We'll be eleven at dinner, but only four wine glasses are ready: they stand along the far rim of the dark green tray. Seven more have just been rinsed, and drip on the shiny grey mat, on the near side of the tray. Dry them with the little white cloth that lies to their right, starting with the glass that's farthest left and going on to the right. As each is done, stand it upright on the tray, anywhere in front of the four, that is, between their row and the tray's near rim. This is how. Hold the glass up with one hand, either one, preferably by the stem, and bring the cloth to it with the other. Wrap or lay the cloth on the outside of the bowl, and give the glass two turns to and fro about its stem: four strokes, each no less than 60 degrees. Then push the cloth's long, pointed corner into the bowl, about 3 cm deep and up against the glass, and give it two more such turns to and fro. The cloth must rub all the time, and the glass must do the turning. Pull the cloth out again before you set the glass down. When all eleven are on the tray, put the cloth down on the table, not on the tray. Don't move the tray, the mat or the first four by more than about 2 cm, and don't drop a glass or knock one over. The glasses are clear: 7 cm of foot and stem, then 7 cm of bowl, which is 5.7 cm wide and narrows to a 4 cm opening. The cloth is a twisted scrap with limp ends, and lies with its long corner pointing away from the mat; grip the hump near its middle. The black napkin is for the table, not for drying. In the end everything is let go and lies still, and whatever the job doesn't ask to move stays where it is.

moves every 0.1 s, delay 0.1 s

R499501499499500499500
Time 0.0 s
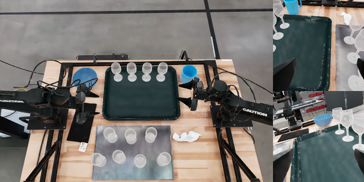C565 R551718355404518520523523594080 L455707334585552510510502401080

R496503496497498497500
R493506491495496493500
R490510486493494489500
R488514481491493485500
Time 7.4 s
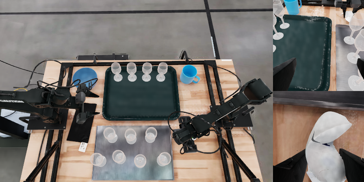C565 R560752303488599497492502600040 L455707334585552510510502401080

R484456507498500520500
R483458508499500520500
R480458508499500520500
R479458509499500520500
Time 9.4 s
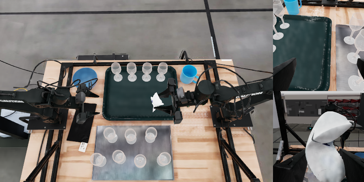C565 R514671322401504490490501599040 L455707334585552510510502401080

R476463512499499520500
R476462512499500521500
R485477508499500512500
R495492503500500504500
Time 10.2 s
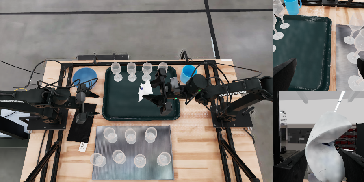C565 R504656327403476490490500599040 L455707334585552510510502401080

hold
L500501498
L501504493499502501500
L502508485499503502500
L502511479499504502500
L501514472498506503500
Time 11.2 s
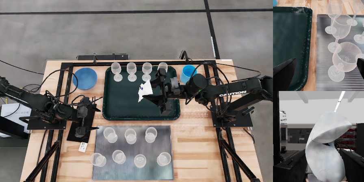C565 R504656327403476490490500599040 L455716315581558497496500400080

L485519457500510502500
L481518458501510501500
L478517461501510500500
L476515464500510500500
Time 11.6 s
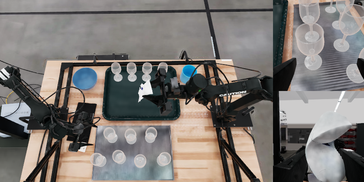C565 R504656327403476490490500599040 L449724298579560486482501402080

L475513468500509499500
L476511473500508498500
L478509478500508498500
L481507483500507498500
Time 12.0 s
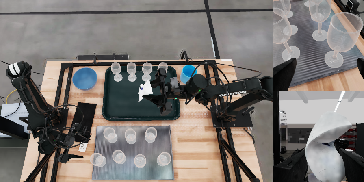C565 R504656327403476490490500599040 L439729286577559476470501405080

L486505488500505498500
L491503493
L497501498
hold
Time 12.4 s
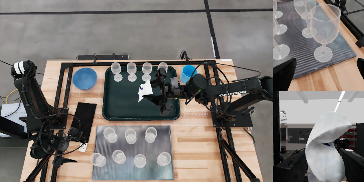C565 R504656327403476490490500599040 L434731281577557472464502407080

hold
hold
hold
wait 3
L504504498499500499460
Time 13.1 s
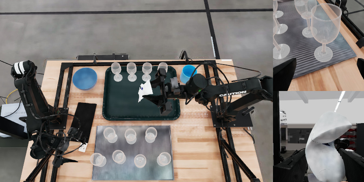C565 R504656327403476490490500599040 L434731281577557472464502407080

L508508497499500497460
L510510496499500496468
L510510496499500496487
L510510496498500496500
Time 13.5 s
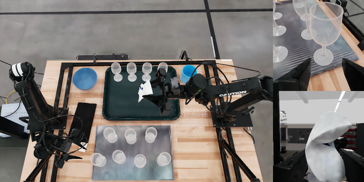C565 R504656327403476490490500599040 L437734280579554471464502407039

L509509495498500497500
L510510496499500497500
L510510496499500496500
L510510496498500496500
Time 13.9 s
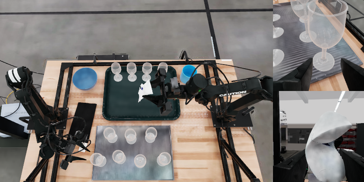C565 R504656327403476490490500599040 L441738279582549470465502407037

L510510496498500496500
L510510496499500496500
L509510496499500496500
L509510496499500496500
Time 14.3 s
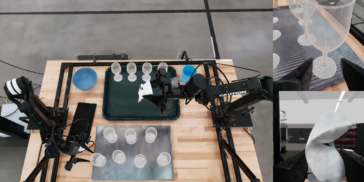C565 R504656327403476490490500599040 L445742277584544469465502406037

L509509496498500496500
L510509496498500496500
L510510495498500497500
L510510496499500497500
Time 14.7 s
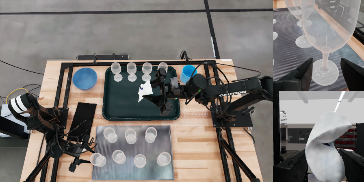C565 R504656327403476490490500599040 L448745276586539468465501406036

L509509496499500496500
L511507495499500498494
L513505494499500499494
L508503497
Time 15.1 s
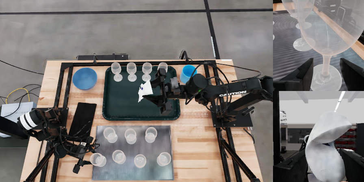C565 R504656327403476490490500599040 L453748274588534468465501406035

L505502498500500500493
L505502498500500500493
L504502499500500500471
L501500499500500500475
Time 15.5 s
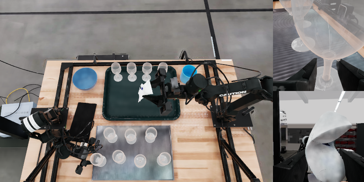C565 R504656327403476490490500599040 L455750274588535468465501406026

L500500500500500500487
L500500500500500500493
L500500499500500500493
L500500499500500500493
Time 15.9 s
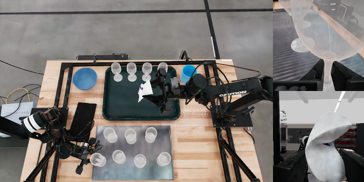C565 R504656327403476490490500599040 L456750273588535468465501406008

L500495500
L500490500
L501480502500499500493
L502473503500497500493
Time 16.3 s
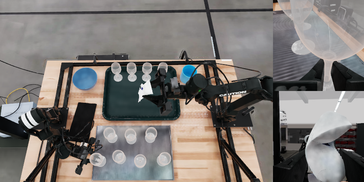C565 R504656327403476490490500599040 L456747273588535468465501406008

L504462507500497500493
L506453510500497500493
L509450515500497500493
L510452517500497500493
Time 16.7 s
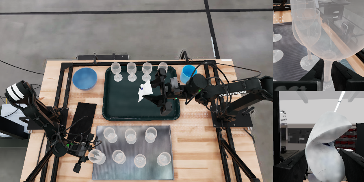C565 R504656327403476490490500599040 L458732276589535471469501405008

L513454521500496500493
L514455523500497500493
L515457525500497500493
L516458527
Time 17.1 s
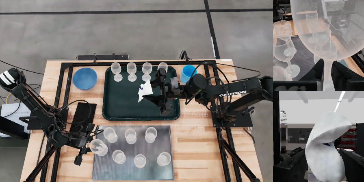C565 R504656327403476490490500599040 L462716284590536475473502404008

L510474517
L504490505
hold
hold
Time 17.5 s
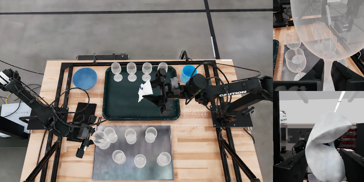C565 R504656327403476490490500599040 L466705290590536476474502404008

L503498503500498500493
L513491512500496500493
L526482524500494500493
L535475536500492500493
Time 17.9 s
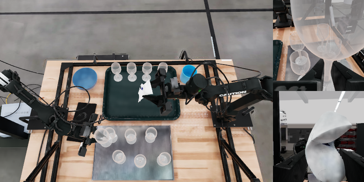C565 R504656327403476490490500599040 L470703293591536480478501402008

L539470547500491500493
L538467556500490500493
L533467559500490499493
L525471557501491499493
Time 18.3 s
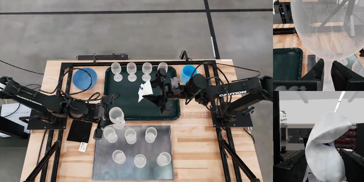C565 R504656327403476490490500599040 L483693310593536490489501401008

L517478547501493499493
L509485530500496500493
L503494512
L501498502
